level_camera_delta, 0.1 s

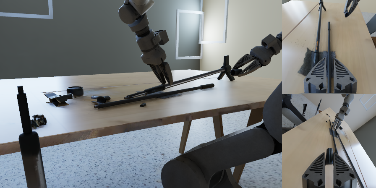R 464 110 1224, -82 55 -15, -50 -57 65, 33. L 111 142 1084, 42 82 39, 68 0 -74, 29. Camera 206, 0 18 98, 100 0 0

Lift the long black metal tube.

R500500500500500500467 L512525513500500500502
